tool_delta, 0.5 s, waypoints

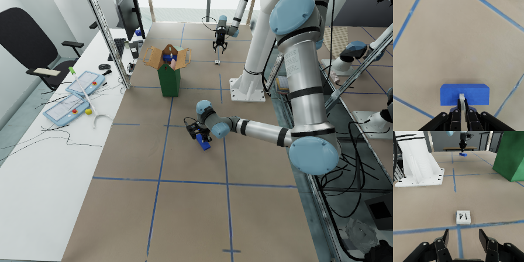R 223 929 1550, -11 64 -76, -99 0 14, 66. L 58 911 561, 5 100 3, -49 0 87, 10. Camera 996, 1 83 57, 100 -1 0

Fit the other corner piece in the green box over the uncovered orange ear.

R500501500500500500498 L498499464500500500490
